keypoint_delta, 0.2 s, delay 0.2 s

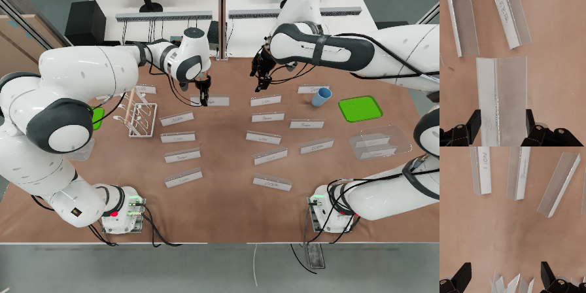R 152 636 548, -24 97 -4, 19 0 -98, 88. L -80 740 536, 2 100 -3, 3 3 100, 61. Camera 936, -1 94 35, 100 1 0

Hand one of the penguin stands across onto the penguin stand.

R444542471507498517465497504 L547487482492498466496503547
